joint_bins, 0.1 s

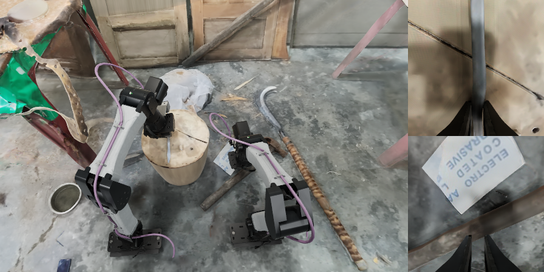R joints 8 79 51 -52 0 0, 254 -194 105, 18 2 -98, 14 -99 1, 12. L joints -23 102 113 -90 8 -24, 312 76 273, 13 -20 -97, 0 -98 20, 11. Camera -127 -43 968, 52 -1 -85, -6 -100 -2

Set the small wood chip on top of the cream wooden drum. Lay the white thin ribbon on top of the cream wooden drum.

128 128 128 128 128 128 29 127 128 128 129 130 128 70
